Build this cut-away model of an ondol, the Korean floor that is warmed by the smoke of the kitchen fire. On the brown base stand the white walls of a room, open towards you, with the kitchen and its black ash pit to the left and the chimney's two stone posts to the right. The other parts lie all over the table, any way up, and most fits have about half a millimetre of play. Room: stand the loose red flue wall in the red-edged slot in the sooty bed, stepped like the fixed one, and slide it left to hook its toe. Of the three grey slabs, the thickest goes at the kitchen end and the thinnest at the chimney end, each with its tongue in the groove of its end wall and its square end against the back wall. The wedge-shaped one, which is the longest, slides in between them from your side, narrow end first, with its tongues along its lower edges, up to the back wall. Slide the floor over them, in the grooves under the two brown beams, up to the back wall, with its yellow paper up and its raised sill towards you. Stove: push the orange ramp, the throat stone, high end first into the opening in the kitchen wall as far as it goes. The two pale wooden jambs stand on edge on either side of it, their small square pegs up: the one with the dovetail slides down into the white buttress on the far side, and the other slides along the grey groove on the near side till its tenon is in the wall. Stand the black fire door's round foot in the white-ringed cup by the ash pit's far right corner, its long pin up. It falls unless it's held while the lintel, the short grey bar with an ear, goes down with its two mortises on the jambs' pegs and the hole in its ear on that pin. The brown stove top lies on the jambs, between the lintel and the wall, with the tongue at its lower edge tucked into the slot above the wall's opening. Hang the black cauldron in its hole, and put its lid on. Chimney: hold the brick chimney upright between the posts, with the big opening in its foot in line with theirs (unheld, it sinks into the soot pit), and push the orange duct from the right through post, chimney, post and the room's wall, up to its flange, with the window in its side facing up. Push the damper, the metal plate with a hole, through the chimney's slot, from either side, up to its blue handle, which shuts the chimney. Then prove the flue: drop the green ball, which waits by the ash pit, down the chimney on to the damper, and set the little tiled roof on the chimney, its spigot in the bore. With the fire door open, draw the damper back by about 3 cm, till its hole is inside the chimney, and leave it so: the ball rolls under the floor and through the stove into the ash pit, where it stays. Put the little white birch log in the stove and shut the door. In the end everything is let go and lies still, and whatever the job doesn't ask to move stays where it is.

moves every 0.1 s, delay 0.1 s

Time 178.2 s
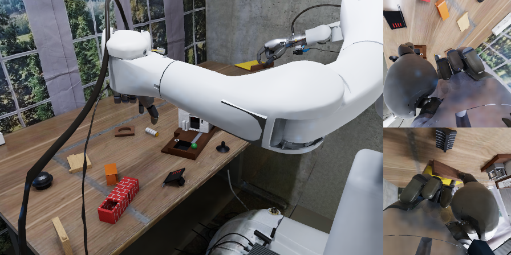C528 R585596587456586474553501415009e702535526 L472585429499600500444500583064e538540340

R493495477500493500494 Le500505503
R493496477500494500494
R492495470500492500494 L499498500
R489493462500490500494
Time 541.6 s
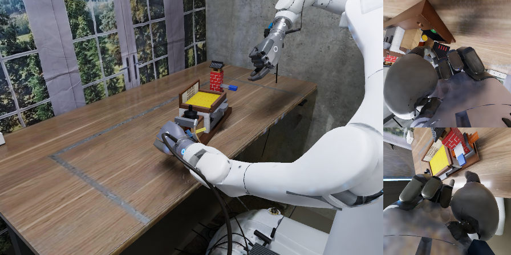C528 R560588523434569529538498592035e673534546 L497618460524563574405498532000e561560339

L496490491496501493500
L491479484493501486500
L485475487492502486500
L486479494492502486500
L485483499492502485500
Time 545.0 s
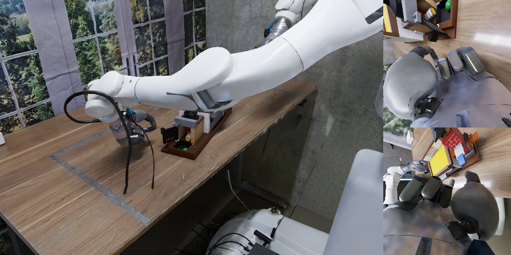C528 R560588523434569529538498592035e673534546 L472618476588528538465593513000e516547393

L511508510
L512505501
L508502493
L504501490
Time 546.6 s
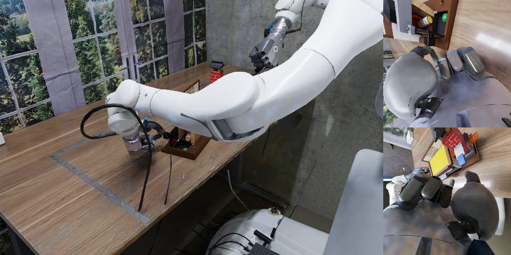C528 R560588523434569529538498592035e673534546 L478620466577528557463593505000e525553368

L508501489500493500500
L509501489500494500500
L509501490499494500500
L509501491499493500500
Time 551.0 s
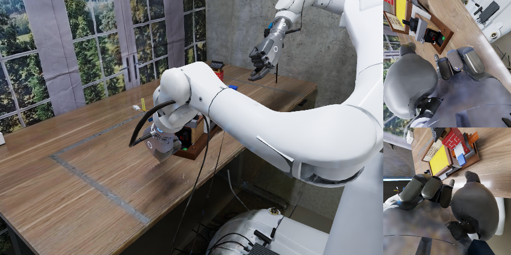C528 R560588523434569529538498592035e673534546 L488603444545528585465593488057e552553338

hold
hold
hold
hold
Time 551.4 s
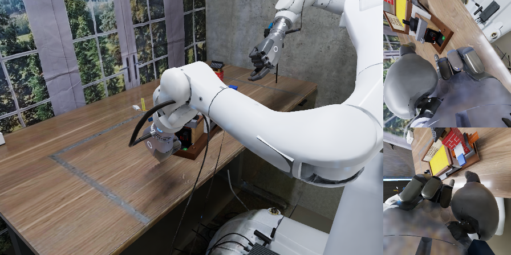C528 R560588523434569529538498592035e673534546 L488603444545528585465593488057e552553338

hold
hold
hold
hold
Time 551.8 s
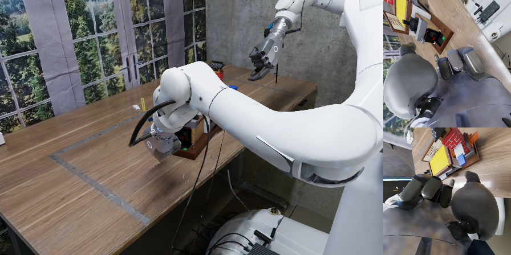C528 R560588523434569529538498592035e673534546 L488602444545528585465593488057e552553338

done
